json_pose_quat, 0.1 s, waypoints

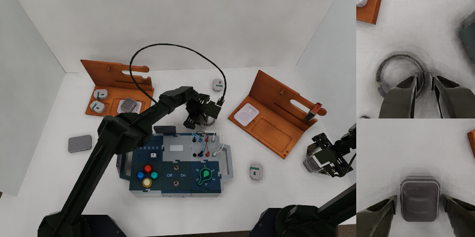R 224 -509 23, -6 14 -99, 93 36 -1, 61. L 411 -103 21, -13 -36 -93, -87 48 -6, 14. Camera -3 -1 871, 46 0 -89, -3 -100 -2
{"right": {"position": [0.224, -0.509, 0.023], "rotation": [0.065, -0.565, -0.822, -0.041], "gripper": 0.061}, "left": {"position": [0.411, -0.103, 0.021], "rotation": [0.150, 0.494, -0.848, 0.122], "gripper": 0.014}}

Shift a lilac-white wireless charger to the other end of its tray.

{"right": {"position": [0.227, -0.511, 0.042], "rotation": [0.063, -0.570, -0.818, -0.041], "gripper": 0.060}, "left": {"position": [0.414, -0.106, 0.042], "rotation": [0.148, 0.489, -0.850, 0.126]}}
